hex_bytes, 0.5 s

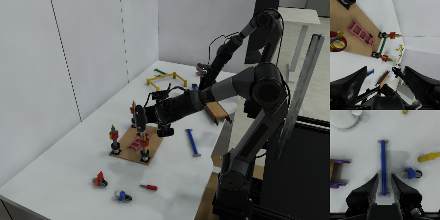R 192 621 1141, -46 88 -15, -29 1 96, 31. L -13 492 727, -10 59 80, -15 -81 57, 98. Camera 643, 0 55 84, 100 0 0

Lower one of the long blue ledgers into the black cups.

8018038117EF7FB80DC56800800800800800800010
